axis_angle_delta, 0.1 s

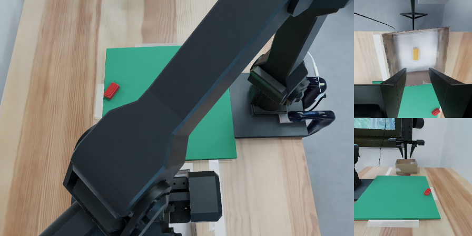R 217 204 82, -2 -3 -100, 100 2 -2, 39. Camera 178 279 574, 0 -40 -92, -100 2 -1

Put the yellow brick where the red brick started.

position: 0.0 0.4 -0.1; rotation: 0.80 0.16 0.58 0.2; gripper: 3.8
